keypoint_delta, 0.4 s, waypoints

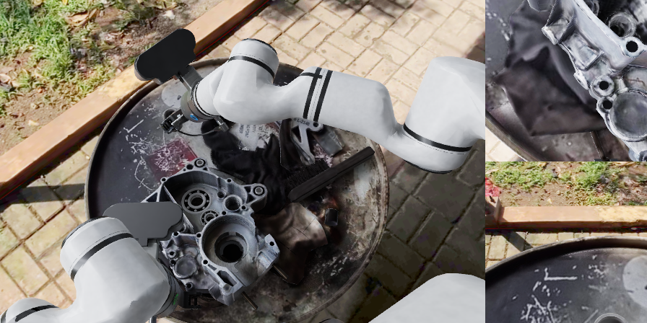R -135 578 399, -43 82 38, 66 0 75, 35. L -108 629 60, 0 100 0, 100 0 3, 10. Camera 644, 0 89 46, 100 0 0

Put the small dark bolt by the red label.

R500517500505498508487498492 L500500500490500499510500501
